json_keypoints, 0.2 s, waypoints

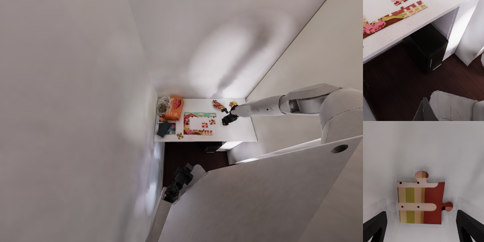R 286 -591 24, 0 2 -100, -19 -98 -2, 68. L 201 -66 181, 20 -75 -63, -97 -25 -1, 0. Base. Head -38 65. Camera 183 7 983, 34 -27 -90, -62 -79 0
{"right": {"points": [285.2, -593.6, 144.2, 294.1, -548.4, 25.0, 277.5, -634.4, 23.3]}, "left": {"points": [176.9, 24.1, 256.6, 190.9, -68.8, 181.4, 210.2, -63.9, 181.5]}, "base": [0.0, 0.0, 0.000], "head": [-0.668, 1.132]}

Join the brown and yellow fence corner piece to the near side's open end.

{"right": {"points": [285.0, -596.3, 139.9, 294.1, -551.7, 20.5, 276.7, -638.0, 19.3]}, "left": {"points": [176.8, 24.1, 256.8, 190.9, -68.9, 181.6, 210.2, -64.0, 181.7]}, "head": [-0.668, 1.130]}
